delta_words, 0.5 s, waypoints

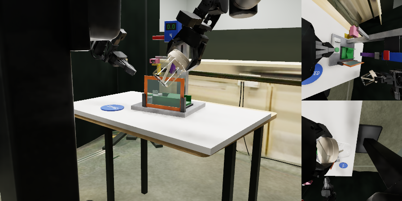R 92 61 898, -47 85 24, -67 -52 52, 83. L -86 123 1221, 73 58 -37, -45 -1 -89, 0. Camera 276, 0 21 98, 100 0 0

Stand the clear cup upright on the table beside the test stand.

R left 136 down 37 away 110 tipaway 16 ccw 23 tipright 19 close 15 L right 0 tipaway 0
